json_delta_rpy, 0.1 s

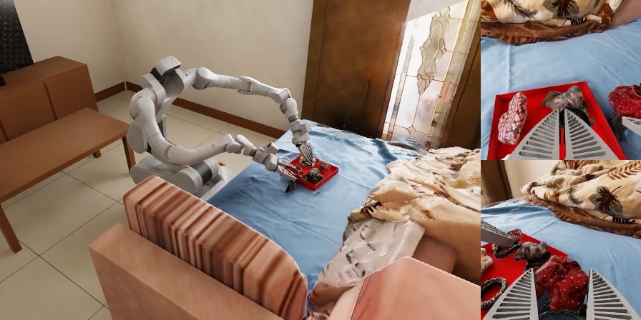R 697 157 104, 80 37 -47, 43 -90 3, 86. L 725 304 111, 62 -29 -73, -39 -92 4, 6. Camera 1319 -1300 1257, -46 69 -56, 83 55 0

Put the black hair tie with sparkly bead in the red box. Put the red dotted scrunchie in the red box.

{"right": {"position": {"x": -3.7, "y": 11.0, "z": 0.0}, "rotation": {"roll": 0.1, "pitch": 0.1, "yaw": 1.1}, "grip": 0.68}, "left": {"position": {"x": -0.6, "y": 5.3, "z": -0.9}, "grip": 0.03}}
